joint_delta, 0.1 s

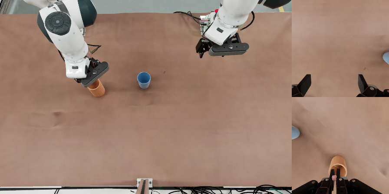R joints 13 8 18 -104 -3 111 -13, 512 -226 306, 0 -2 -100, 72 -70 1, 8. L joints -18 -11 -10 -115 1 103 -29, 444 302 383, 1 4 -100, 3 -100 -4, 89. Camera 872 27 1026, -35 -1 -94, 0 100 -1

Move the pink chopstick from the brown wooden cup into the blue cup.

R501505504533507477494492 L504486512506480485525501
